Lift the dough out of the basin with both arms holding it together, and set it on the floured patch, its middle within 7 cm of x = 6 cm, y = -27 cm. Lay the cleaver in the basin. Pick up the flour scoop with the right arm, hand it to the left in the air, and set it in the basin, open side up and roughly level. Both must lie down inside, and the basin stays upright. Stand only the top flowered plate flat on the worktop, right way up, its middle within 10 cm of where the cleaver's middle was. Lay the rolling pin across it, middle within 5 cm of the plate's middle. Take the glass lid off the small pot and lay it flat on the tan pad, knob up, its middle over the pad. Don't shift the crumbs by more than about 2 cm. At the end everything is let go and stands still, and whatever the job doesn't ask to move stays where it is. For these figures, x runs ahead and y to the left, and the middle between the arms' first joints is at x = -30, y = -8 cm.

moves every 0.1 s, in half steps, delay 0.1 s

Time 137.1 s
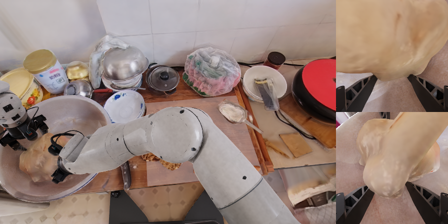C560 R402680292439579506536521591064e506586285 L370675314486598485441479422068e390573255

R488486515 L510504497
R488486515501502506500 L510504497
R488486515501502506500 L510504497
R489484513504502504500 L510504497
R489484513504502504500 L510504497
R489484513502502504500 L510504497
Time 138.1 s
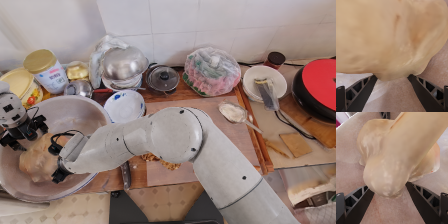C560 R402680292439579506536521591064e506586285 L370675314486598484441479422068e390573255

R489486513504504504500 L510504497
R489484513501502506500 L510504497
R489484513501502506500 L510504497
R489484513501502506500 L510504497
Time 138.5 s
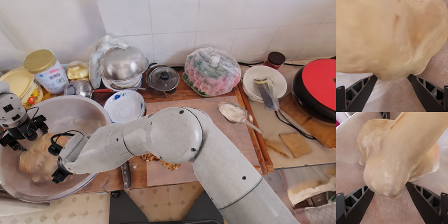C560 R402680292439579506536521591064e506586285 L370675314486598484441479422068e390573255

R489484513501502506500 L510504497
R489484513502502504500 L510504497
R489484513504502504500 L510504497
R489486513504502504500 L510504497
R491472513501504506500 L512490497
R495458514501504506500 L516476498
R500422516503502506500 L524442500
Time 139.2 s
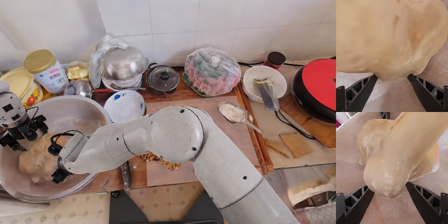C560 R402679292439579506536521591064e507584285 L371673314486598484441479422068e390572254

R506398517504502504500 L528420501
R518380522503502506500 L540404504500500498500
R528376521503500506500 L550400503500498498500
R556386526503496506500 L574410506500494496500
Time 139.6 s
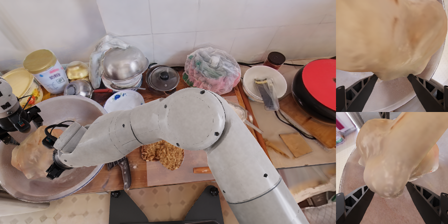C560 R407662292439579505535521591065e515572288 L376656314486598483442478422068e391565250

R575396530503492506500 L592422506500492496500
R601426535504488504500e619452520 L614448506500490496500e547436513
R613446536503484506500e627468515 L626468505500486498500e556436524
R619468534501484506500 L633490502498484498500
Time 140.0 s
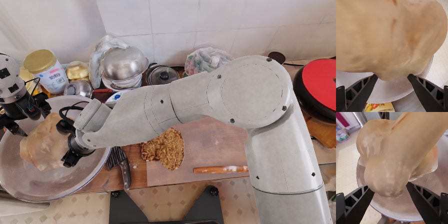C560 R427648297439579500527521594065e535560291 L393642315488598483449479417068e396555250

R623478535501484506500 L637500502498482496500
R625482535501482506500 L640502503500482496500
R625480535502482504500 L640500503500484496500e563470535
R623480535502484504500 L640500503498484496500e569472537
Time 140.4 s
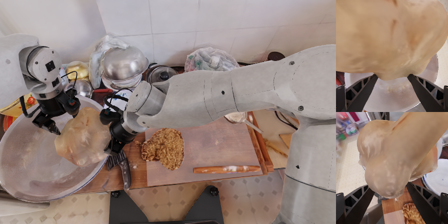C560 R455647303439579491514521597065e559558290 L419642316490598481462479410068e407548257

R621480535501482506500e606510469 L640500503498482498500
R621482535501482506500e598516466 L640500503500482496500
R619482533501484506500 L642498503500484496500
R617486532501482508500 L640502503500484496500
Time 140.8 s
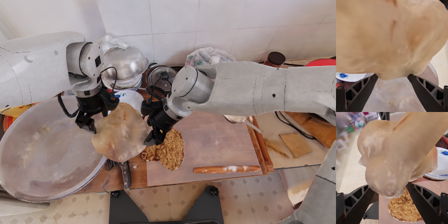C560 R483646308442579482500522598065e579559284 L445642317493598480475479405068e420545264

R615490534501482506500 L640506507500484496500
R611500532501484506500 L638516506500484496500
R609506531501486506500 L636522508502486496500
R604518527501488506500 L632530508500488496500
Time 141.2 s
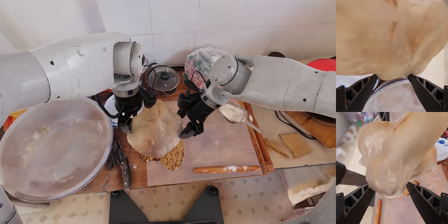C560 R506648314444579476489522597065e590561278 L468644317495598479487479403068e432546271

R600524526501488506500e535538488 L628534509500490496500
R594536522499488506500e529544493 L624542509501490494500
R588542521499490506500 L620546510501490494500
R583546519499492506500 L613552512500492496500
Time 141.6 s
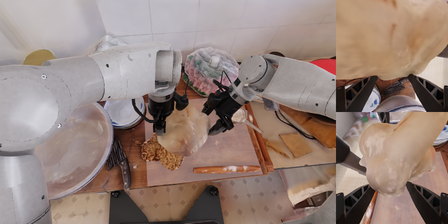C560 R533656320446579470479521595065e597569276 L494653319497598479496479402068e449555280

R583552517500492504500 L613554512502494496500
R581554516500492504500 L611554512503492494500
R588562519500494502500 L601560511500492498500
R583570517498496500500 L581564512500492500500
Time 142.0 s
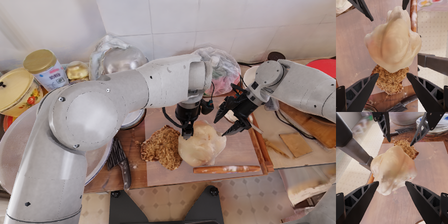C560 R548665323446577467472520594065e598575277 L514663320500598479500479402067e463567284

R569574511498496498500 L565568511500494500500
R540570506 L537566512
R500500500 L500500500500500500500
R500500500 L500500500500500500500
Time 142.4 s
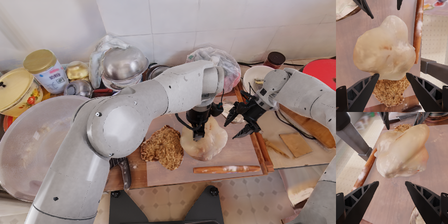C560 R561678325447578465470521593065e595585282 L523670321500598478504478402065e472576284

R505504507 L504506502
R511516495 L502504504
hold
hold
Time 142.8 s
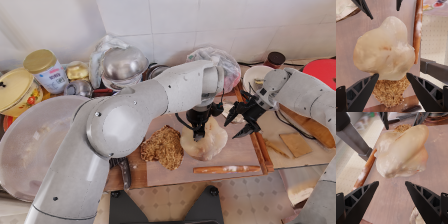C560 R562678326447578466470521593065e595585282 L524670321501598478504478403066e471576284

hold
R510490501 L490488499
R522478502 L484472498
R534468506504510500500 L466456494502504500500
R537464508506518501500e525464470 L451450487502508500500
R536470504510534499494e541458450 L422472472502516500500
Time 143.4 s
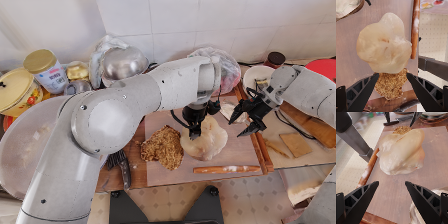C560 R566674326446578468473520594065e598583278 L518664320499598479502479402066e466570284

R534478504512546499494 L406498458502522498500
R528484497512556501493 L391520444504530500500
R522488498514558501495 L387526442506536501500
R526494497514558503493 L384536440512546505500
